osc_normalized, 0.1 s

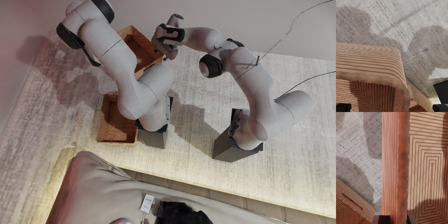R -398 -597 363, -7 21 -98, -80 57 18, 7. L -487 -318 370, 36 -33 -87, 57 82 -8, 76. Camera 319 -104 1493, -34 -7 -94, -20 98 0

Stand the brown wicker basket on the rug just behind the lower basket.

[-0.001, -0.001, -0.091, 0.000, 0.000, 0.000, 1.00, -0.006, 0.004, 0.028, 0.000, 0.000, 0.000, -1.00]
